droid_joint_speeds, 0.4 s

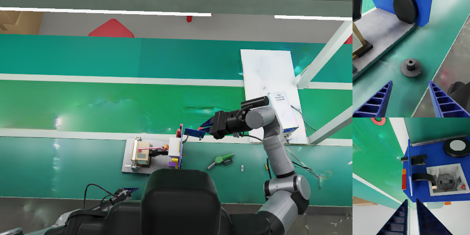R joints -43 -47 15 -88 -89 82 36, 435 -126 222, 11 63 -77, -98 18 0, 16. L joints 13 68 -54 -113 40 -15 109, 171 142 38, 50 -71 -50, -82 -57 0, 59. Camera 30 -11 1227, 41 0 -91, 3 -100 1

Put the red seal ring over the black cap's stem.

[0.00, 0.00, 0.00, 0.00, 0.00, 0.00, 0.00, 0.85, -0.10, -0.19, 0.00, 0.08, 0.00, 0.14, 0.03, 0.43]
